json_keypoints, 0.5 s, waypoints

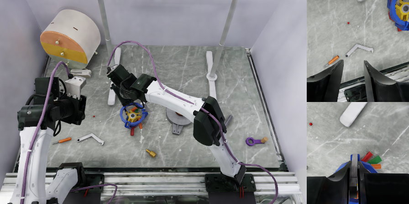R 322 135 127, 46 37 -81, 61 -79 -1, 9. L 205 289 218, 59 -21 -78, -34 -94 0, 38. Camera -175 42 954, 51 -4 -86, -1 -100 4
{"right": {"points": [266.4, 90.6, 223.4, 313.2, 146.3, 126.8, 330.8, 123.6, 126.6]}, "left": {"points": [134.7, 314.2, 311.7, 195.5, 261.4, 218.1, 214.9, 315.7, 217.9]}}

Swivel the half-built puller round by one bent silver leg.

{"right": {"points": [269.2, 89.6, 228.9, 300.0, 154.3, 132.1, 316.5, 143.0, 131.9]}, "left": {"points": [134.7, 314.1, 311.7, 195.3, 261.0, 218.0, 215.0, 316.2, 217.9]}}
